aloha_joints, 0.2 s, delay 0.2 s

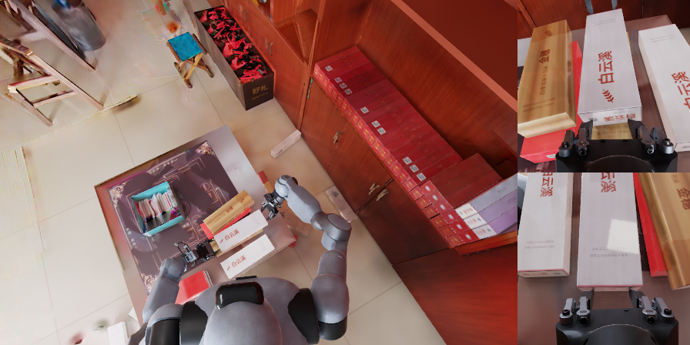R joints -14 69 -42 46 -9 10 -68, 468 -95 75, -18 37 -91, 91 42 -1, 53. L joints 78 -58 -18 -85 13 -3 37, 341 176 70, 40 -58 -71, -89 -42 -17, 53. Camera 45 -45 1581, 41 -3 -91, -11 -99 -2
[1.367, -1.010, -0.310, -1.477, 0.226, -0.057, 0.654, 0.59, -0.248, 1.207, -0.729, 0.803, -0.156, 0.169, -1.191, 0.58]

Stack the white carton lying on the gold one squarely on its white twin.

[1.403, -1.007, -0.312, -1.601, 0.240, 0.057, 0.658, 0.58, -0.253, 1.145, -0.743, 0.971, -0.125, 0.075, -1.202, 0.58]
